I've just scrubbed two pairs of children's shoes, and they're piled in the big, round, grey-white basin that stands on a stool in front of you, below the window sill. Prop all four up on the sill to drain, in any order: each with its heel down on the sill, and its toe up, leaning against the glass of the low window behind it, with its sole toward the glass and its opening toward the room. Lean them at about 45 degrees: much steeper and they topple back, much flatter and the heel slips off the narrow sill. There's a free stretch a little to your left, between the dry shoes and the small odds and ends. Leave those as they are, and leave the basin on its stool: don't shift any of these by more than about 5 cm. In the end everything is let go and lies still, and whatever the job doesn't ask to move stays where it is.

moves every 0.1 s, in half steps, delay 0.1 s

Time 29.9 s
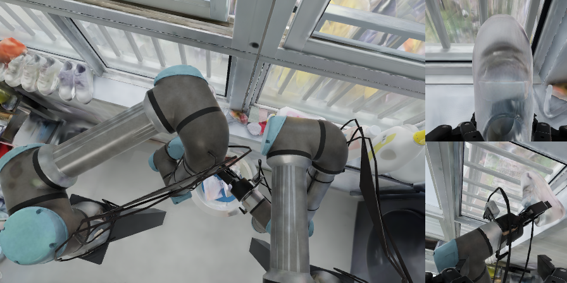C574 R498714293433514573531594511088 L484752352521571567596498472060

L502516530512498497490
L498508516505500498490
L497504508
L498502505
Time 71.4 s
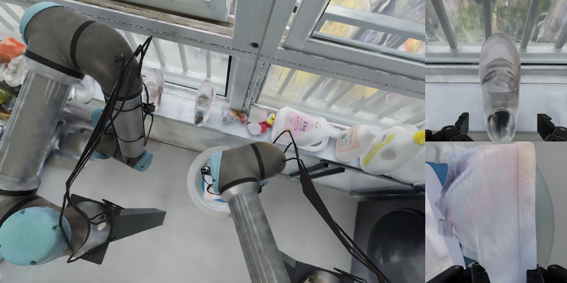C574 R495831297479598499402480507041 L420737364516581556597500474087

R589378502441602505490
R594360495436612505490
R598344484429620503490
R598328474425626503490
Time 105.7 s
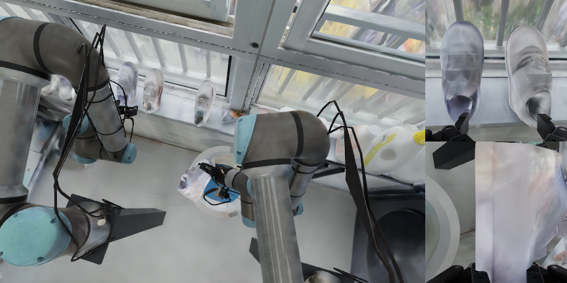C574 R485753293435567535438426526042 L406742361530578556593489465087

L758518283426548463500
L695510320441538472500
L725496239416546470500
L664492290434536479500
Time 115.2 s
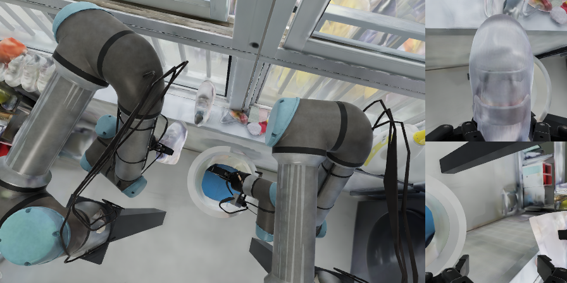C574 R500738286435567535438426526088 L449738308541591498583462459058

L502564681543476538490
L506560712552470542490
L512544727556468543490
L516524721557466540460
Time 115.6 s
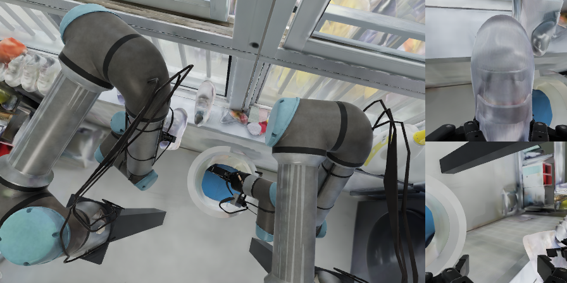C574 R500738286435567535438426526088 L449745328527595516591480463054

L517508694552470533460
L514498649542476525460
L511494598529484516490
L508496556518490510490
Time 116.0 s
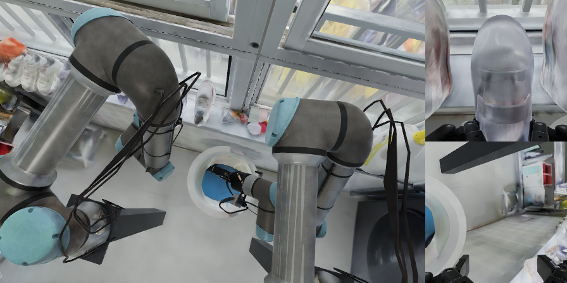C574 R500738286435567535438426526088 L451748352510592538596501472054

L504498529509496505490
L503500512
L502502505
hold
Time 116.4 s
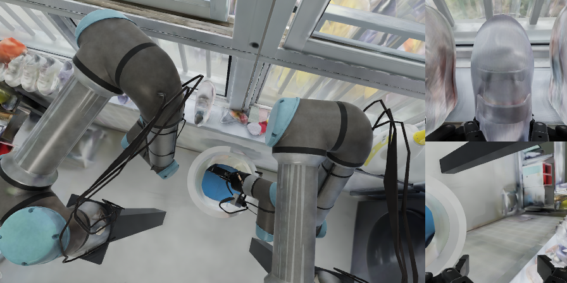C574 R500738286435567535438426526088 L451747357506590544597505475054

hold
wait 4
L507512521506500495490
L517534558519502485490
L521546576528502479490
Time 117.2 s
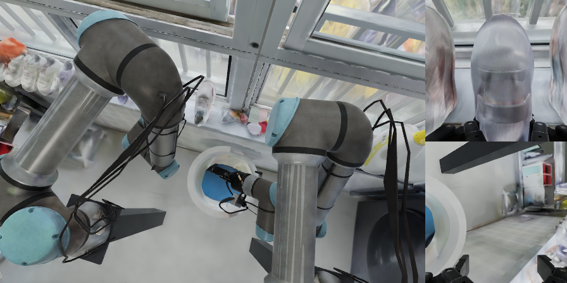C574 R500738286435567535438426526088 L452748357506589544597505475054

L515540568525502482490
L509528549518500487490
L503516527510500493490
L501506513505500496490
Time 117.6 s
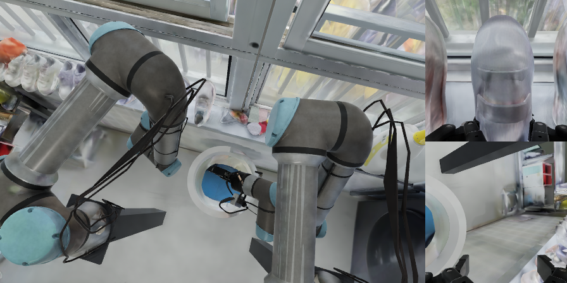C574 R500738286435567535438426526088 L454753365513584553597501474054

L499502507
L500500504
hold
hold
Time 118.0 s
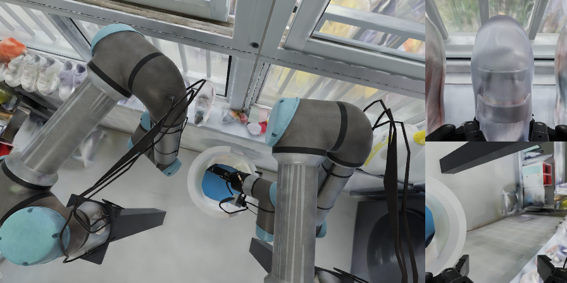C574 R500738286435567535438426526088 L454753366514583554597500474054

hold
hold
L498496501500500500534
L497494499500500500534
L497484493500500500534
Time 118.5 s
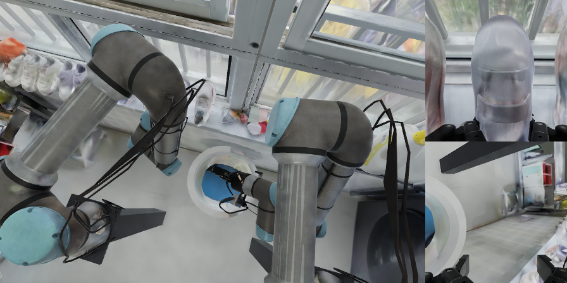C574 R500738286435567535438426526088 L454753366514583554597500474054

L496474486501498502534
L494466481501498502531
L496460476500500500515
L495458474
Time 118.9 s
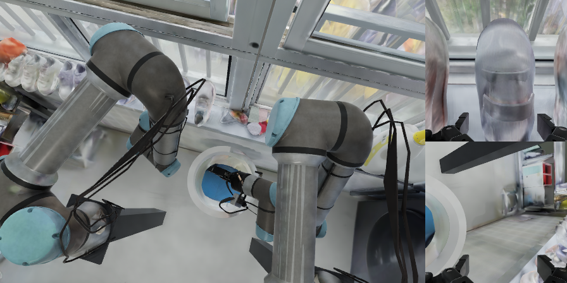C574 R500738286435567535438426526088 L454751365514583554597500475087

L494456472
L495460474
L495460474
L495460474
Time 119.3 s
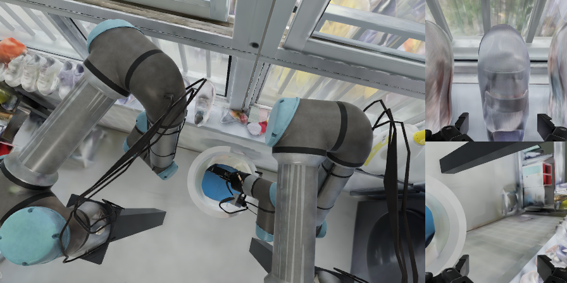C574 R500738286435567535438426526088 L453747362514583554597500474087

L495458474
L494458472
L496456471
L496456471
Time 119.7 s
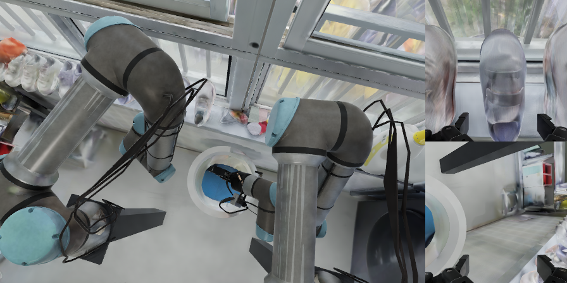C574 R500738286435567535438426526088 L452742359515583554597500474087

L495460474
L496470482
L499480487
L499488492
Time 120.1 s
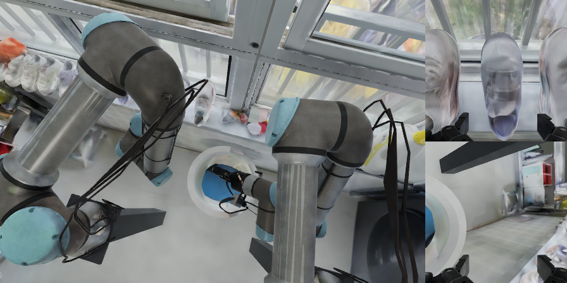C574 R500738286435567535438426526088 L451738356515583554597500474087

L500492496
L501494497
L501496497
hold
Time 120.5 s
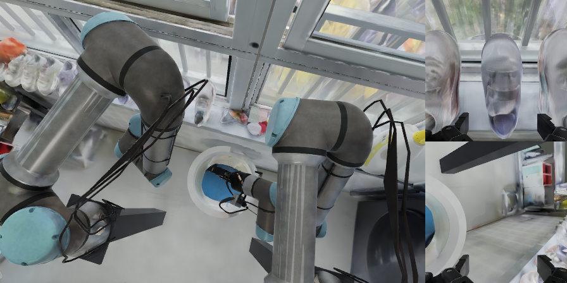C574 R500738286435567535438426526088 L451737356515583554597500474087

hold
hold
hold
hold
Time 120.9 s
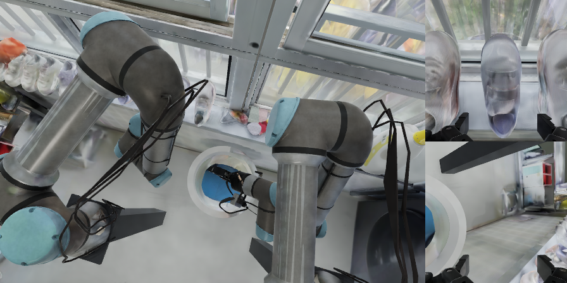C574 R500738286435567535438426526088 L451736356515583554597500474087

hold
hold
hold
hold
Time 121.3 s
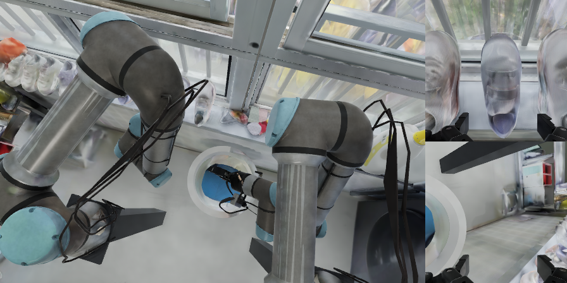C574 R500738286435567535438426526088 L451736356514583554597500474087

hold
hold
hold
hold
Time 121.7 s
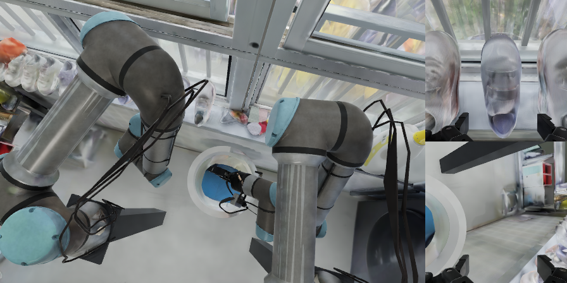C574 R500738286435567535438426526088 L451736356514583554597500474087

done
